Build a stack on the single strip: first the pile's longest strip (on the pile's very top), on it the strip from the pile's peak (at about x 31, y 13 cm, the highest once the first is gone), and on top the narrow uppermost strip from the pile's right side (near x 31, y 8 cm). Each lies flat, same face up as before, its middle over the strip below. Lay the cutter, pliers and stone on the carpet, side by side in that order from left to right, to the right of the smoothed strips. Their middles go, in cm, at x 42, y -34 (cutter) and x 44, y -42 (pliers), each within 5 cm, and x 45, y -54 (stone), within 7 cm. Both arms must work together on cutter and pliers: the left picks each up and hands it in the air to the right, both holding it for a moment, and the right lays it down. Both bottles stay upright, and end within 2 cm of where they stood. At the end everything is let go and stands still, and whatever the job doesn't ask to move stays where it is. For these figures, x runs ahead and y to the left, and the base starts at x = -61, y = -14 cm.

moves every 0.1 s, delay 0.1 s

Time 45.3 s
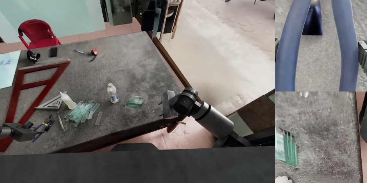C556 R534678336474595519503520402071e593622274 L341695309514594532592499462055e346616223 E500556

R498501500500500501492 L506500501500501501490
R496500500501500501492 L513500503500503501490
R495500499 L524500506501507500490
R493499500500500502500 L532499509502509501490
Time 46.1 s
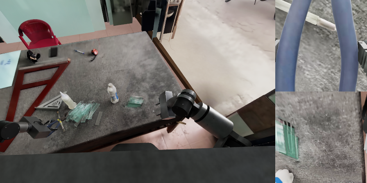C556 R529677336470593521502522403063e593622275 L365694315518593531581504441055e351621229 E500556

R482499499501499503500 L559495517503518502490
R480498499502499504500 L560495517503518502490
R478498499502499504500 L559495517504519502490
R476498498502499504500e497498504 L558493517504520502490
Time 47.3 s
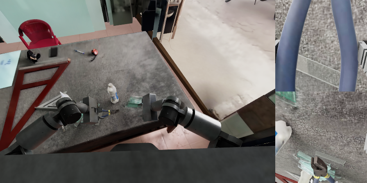C556 R499674334453584526502530405063e584620275 L443686334532592523518518403055e382627265 E500556

R486499499501499503500 L560492502502508500490
R488499499 L557492502501507501490
R490499499501500502500e502496507 L548494503501506501490
R491499499e504496509 L540494503501505500490
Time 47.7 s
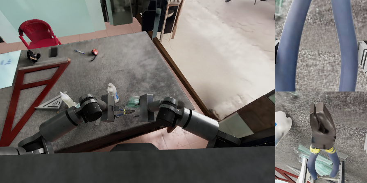C556 R493673333450582527502532405063e583620276 L468683335533592521507519402055e398623274 E500556

R496500501 L527496501501503500490
R496500500 L518497501501502500490
R497500500 L508499501
Re503499503 L502499500e498498504
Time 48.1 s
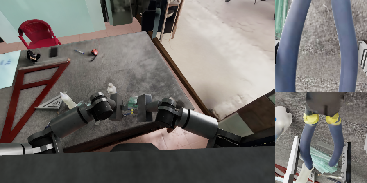C556 R491673334449582527502532405063e583618279 L478682336533592520503520402055e406620277 E500556

Re504499503 Le496499504
hold
hold
hold
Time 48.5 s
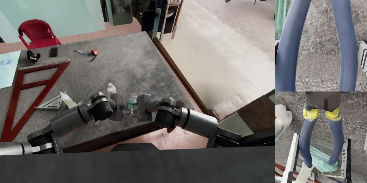C556 R491673333449582527502532405063e583618279 L478682336533592520503521402055e405619278 E500556

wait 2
R499503500501500501500
R498505500
R496508502501501500500
R493510503502501500500
R491512503502501501500e497497504
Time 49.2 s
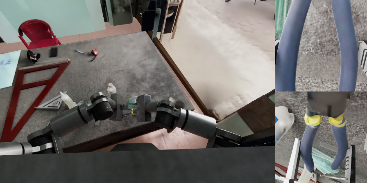C556 R490675335449581529500534406063e583618279 L478682336533592520503521402055e405619278 E500556

R491514503502502501500e496496505
R493513505
R492512504
R495506502
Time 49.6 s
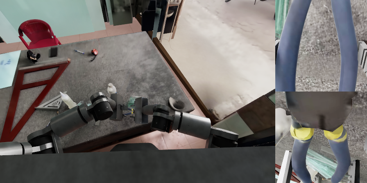C556 R486682336449580532498536407063e580617279 L478682336533592520503521402055e405619278 E500556

hold
hold
hold
R500500500500500500460
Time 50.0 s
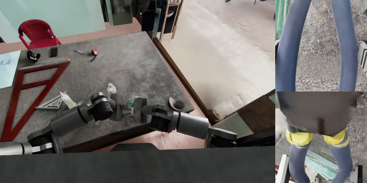C556 R486682336449580532498536407063e579617279 L478682336533592520503521402055e405619278 E500556

R500500500500500500460
R500501500500500500460
R500500500500500500460
R500500500500500500460
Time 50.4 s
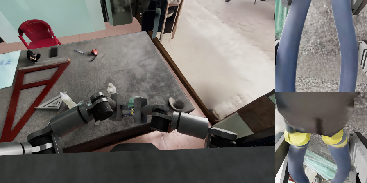C556 R486683336449580532498536407041e579617279 L478682336533592520503521402055e405619278 E500556

R500500500500500500460
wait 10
L500500500500500500518
L500500501500500500518
L500501501500500500510
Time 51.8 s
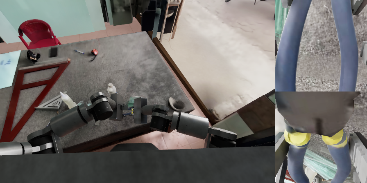C556 R486683336449580532498536407041e579617279 L478682336533592520503521402068e405619278 E500556

hold
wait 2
L498496499
L497492498
R502501500 L491489497
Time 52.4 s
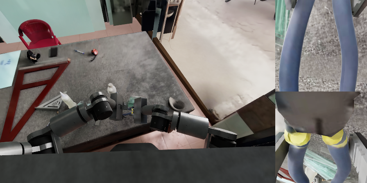C556 R486683336449580532498536407041e579617279 L478680336533592521503521402073e405620278 E500556

R505502500 L484487496500498499500
R511504500e514499506 L472492497500494499500
R516505500e519500506 L462497497500492499500
R523507502500502500490 L452507498500489499500
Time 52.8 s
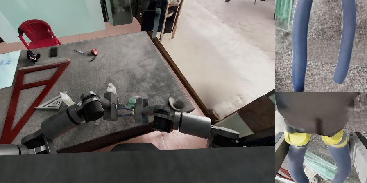C556 R488683336448580531498536407041e583617280 L469675334534591523509521403073e397622275 E500556

R527508503499505501490 L445515499500487499500
R530510505498509501490 L443518499500486498500
R531510507497512502490 L443519500500486498500
R529509509496515503490 L443518500500485498500
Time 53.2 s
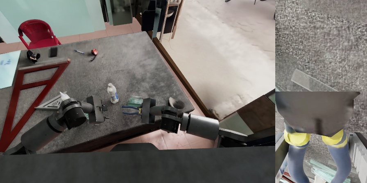C556 R500686338450579535488534407041e591620278 L445681334531590529529521406073e383628263 E500556

R528509511495519503490 L444517499500484498500
R527509512495521503490 L447515500500482498500
R526509512495521504490 L450512502500479497500
R525509511495521504490 L454509503500476497500
